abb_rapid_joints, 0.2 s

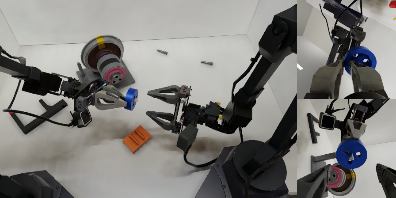R joints 24 11 79 -41 -88 -76, 193 -53 226, 42 91 -1, 24 -10 97, 68. L joints -13 21 40 -79 95 -58, 205 22 237, -44 -90 -1, 78 -38 -49, 10. Camera -119 -3 715, 56 -8 -83, -15 -99 -1
T_ROB_R: MoveAbsJ [23.9,10.6,79.0,-41.0,-88.3,-75.8], vmax, fine, tool0;
T_ROB_R: g_MoveTo 67.6;
T_ROB_L: MoveAbsJ [-13.5,21.0,40.1,-78.8,95.5,-58.2], vmax, fine, tool0;
T_ROB_L: g_MoveTo 9.7;

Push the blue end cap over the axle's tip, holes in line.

T_ROB_R: MoveAbsJ [25.1,11.5,78.4,-39.7,-88.7,-75.9], vmax, fine, tool0;
T_ROB_L: MoveAbsJ [-13.4,21.2,40.6,-78.8,95.6,-58.1], vmax, fine, tool0;
T_ROB_L: g_MoveTo 0.0;
